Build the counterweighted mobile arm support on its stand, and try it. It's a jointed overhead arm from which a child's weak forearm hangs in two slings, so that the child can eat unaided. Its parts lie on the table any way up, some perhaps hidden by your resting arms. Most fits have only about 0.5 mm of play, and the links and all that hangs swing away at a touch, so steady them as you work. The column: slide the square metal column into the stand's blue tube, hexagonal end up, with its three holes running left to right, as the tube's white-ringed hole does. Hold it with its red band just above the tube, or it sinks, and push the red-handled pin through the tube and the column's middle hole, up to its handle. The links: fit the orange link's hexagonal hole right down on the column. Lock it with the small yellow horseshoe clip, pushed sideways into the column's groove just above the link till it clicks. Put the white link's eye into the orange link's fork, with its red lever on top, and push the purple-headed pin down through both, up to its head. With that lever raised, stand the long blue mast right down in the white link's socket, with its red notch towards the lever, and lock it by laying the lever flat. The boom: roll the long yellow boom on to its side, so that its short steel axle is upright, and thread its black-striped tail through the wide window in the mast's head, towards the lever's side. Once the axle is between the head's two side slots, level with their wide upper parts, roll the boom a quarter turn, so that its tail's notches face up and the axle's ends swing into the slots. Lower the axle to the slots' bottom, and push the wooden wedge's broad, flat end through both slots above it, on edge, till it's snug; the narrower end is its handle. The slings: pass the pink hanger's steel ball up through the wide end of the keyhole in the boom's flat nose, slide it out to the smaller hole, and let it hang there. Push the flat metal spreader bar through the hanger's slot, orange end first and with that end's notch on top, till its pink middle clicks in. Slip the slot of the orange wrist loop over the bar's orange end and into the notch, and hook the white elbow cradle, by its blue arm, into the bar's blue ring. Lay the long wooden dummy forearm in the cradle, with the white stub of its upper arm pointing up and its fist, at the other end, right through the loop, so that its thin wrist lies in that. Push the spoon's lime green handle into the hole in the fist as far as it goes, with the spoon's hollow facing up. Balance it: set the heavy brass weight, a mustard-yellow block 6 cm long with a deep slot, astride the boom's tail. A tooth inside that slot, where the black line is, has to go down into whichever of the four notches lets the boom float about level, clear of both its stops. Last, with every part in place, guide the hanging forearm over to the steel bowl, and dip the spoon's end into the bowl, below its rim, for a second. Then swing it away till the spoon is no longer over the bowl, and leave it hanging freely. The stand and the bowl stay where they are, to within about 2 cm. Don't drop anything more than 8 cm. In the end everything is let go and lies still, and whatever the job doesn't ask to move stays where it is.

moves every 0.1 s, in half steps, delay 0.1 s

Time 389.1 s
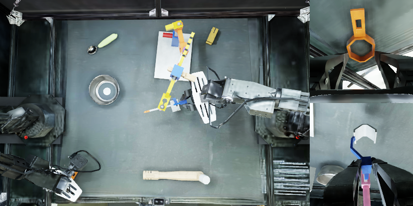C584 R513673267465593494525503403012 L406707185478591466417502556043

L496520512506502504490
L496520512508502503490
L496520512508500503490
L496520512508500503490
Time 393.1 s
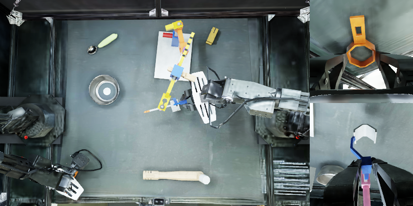C584 R513673267465593494525503403012 L407710185478591466418502557043

L500520515508498503490
L499520513508500503490
L499520513506500504490
L497520514506498504490
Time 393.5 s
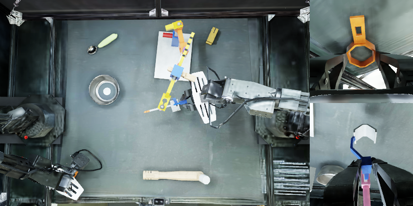C584 R513673267465593494525503403012 L407710185478591466418502557043

L498502516508498503490
L499484513508500503490
L502472516507502502490
L507468512508504499490
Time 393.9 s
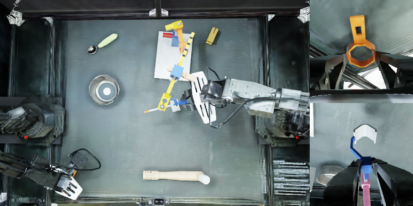C584 R513673267465593494525503403012 L406707187478592467418501557043

L521474520511506489490
L533480530517510483490
L544490541522514474490
L553496546526518468490
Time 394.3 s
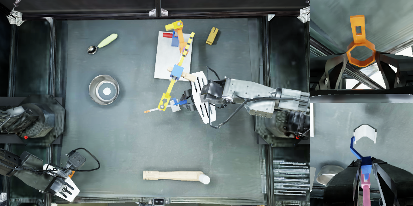C584 R513673267465593494525503403012 L409700190483595472420503560043

L556498549526520464490
L556498549528520463490
L558498548528520463490
L556498549531520464490
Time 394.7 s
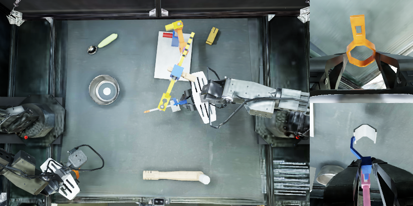C584 R513673267465593494525503403012 L417698198502599487427510568043

L556500549531520464490
L554500550534520465490
L554502554534520465490
L550504556536520466490
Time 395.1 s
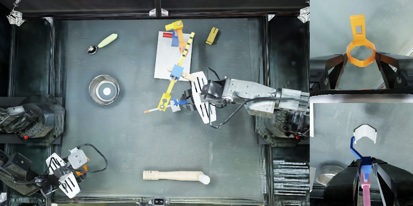C584 R513673267465593494525503403012 L426695206523597500436515576043

L551504557536520466490
L551504557536520466490
L553504557537520468490
L554502556537520468490
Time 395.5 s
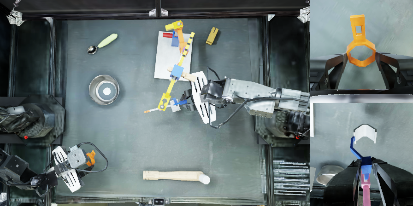C584 R513673267465593494525503403012 L434693214544589513446514583043

L555502558539520469490
L554504560542520470490
L555506562541520473490
L557506563541518473490
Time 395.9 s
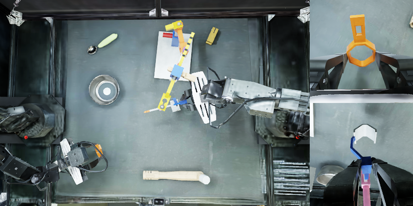C584 R513673267465593494525503403012 L443691222562575523457508590043

L557506563538516476490
L555506564537516479490
L555508562534514482490
L555510562532512483490
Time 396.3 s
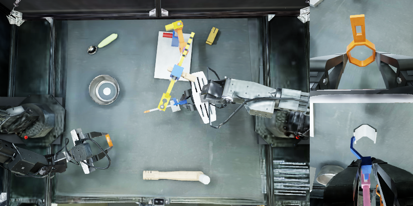C584 R513673267465593494525503403012 L452689232576558530464499593043

L553512558529512486490
L551514557524512490490
L549516558520512492490
L548518556517510493490
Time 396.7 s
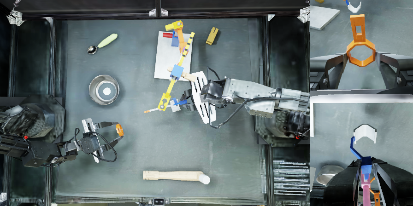C584 R513673267465593494525503403012 L462688241583545532468492594043

L545522555513510495490
L543524550509510496490
L529524536506508500490
L527518526504508500490
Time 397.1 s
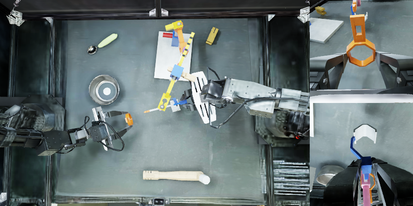C584 R513673267465593494525503403012 L470689250587538531471489595043

L529514519504508500490
L528514521503506501490
L520514513
L522508511
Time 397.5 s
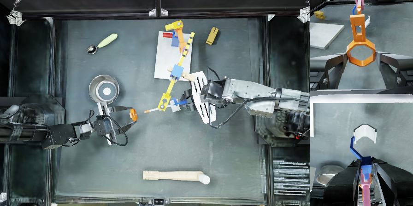C584 R513673267465593494525503403012 L473689254589536529474488596043

L528502510
L526500511
L523498508
L515502505
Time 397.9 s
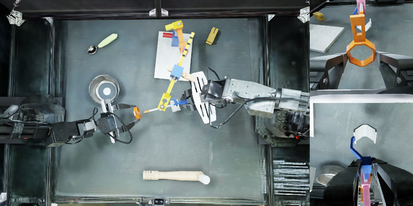C584 R513673267465593494525503403012 L477688255589537528474489596043

L508506503
L506508504
L506510504
L506510504
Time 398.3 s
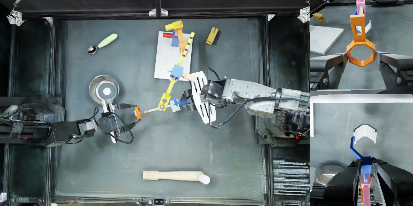C584 R513673267465593494525503403012 L477687255589537528474489596043

L506510504
L503512503
L503512503
L503514503
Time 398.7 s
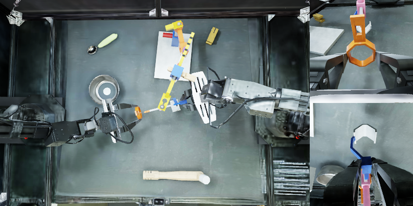C584 R513673267465593494525503403012 L478687255589536528474489596043

L503508503
L503506501
L502506499
L501506502
L501506502
L501506502
L503506501
L501506502
L501506502
L501506502
L501506502
L507508502
L513508501
L518508502
